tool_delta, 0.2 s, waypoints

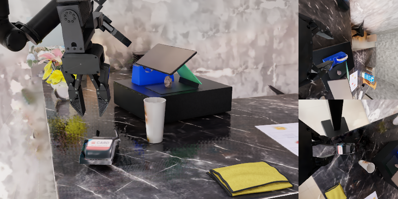R -137 249 835, 4 95 31, 99 -1 -11, 39. L -82 172 1494, 74 65 13, 18 -1 -98, 90. Camera 416, 0 26 97, 100 1 0

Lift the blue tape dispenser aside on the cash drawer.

R500500500500500500501 L515527523510499491496
